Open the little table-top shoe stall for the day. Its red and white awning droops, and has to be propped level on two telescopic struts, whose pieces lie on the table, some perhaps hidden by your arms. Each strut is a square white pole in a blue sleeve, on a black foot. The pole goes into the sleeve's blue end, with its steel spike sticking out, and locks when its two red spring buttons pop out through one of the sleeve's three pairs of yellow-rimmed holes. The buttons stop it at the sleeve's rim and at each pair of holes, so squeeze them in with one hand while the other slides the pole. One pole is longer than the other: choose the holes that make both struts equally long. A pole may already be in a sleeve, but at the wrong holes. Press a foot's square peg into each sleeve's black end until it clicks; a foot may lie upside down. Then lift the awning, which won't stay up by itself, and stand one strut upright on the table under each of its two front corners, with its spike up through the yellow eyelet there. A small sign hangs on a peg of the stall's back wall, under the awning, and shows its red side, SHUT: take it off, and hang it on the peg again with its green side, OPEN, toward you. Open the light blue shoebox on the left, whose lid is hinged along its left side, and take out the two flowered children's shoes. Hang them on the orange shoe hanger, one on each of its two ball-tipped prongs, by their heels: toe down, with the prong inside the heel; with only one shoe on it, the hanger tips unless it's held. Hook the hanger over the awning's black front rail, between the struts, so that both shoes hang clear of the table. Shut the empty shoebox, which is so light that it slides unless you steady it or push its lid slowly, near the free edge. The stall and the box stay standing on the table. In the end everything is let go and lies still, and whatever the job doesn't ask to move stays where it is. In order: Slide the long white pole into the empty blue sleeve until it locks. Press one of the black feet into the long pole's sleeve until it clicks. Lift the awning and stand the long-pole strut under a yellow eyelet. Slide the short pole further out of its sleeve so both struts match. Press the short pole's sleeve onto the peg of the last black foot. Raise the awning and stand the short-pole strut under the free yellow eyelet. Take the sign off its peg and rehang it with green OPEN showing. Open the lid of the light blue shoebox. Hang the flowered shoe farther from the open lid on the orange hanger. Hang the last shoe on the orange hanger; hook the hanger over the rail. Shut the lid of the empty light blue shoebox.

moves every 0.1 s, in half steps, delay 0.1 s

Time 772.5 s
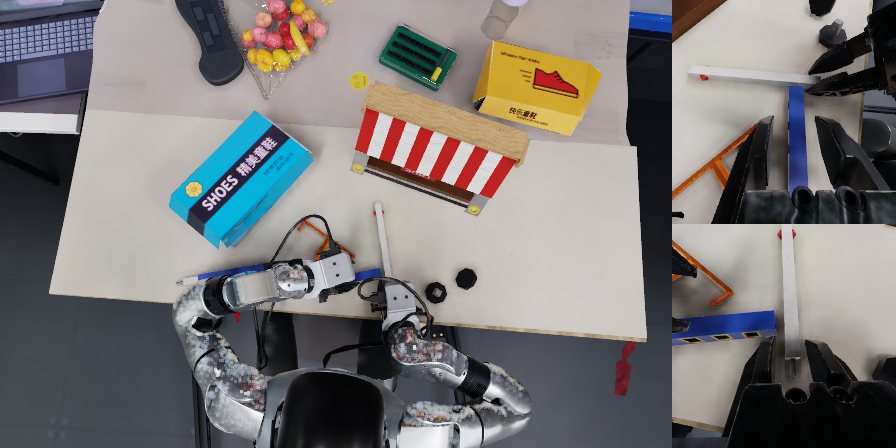C578 R529729269491565576599499513027e574700216 L512718270574565515521499402035e440698252

R497506496
R496506495
R496506495
R498504495
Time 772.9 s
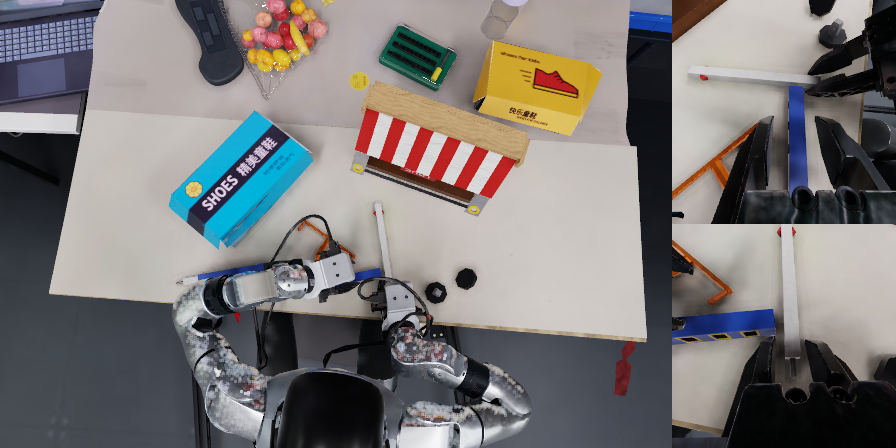C578 R529729269491565576599499513027e574700215 L512718270574565515521499402035e440698252

R500504496
hold
hold
hold
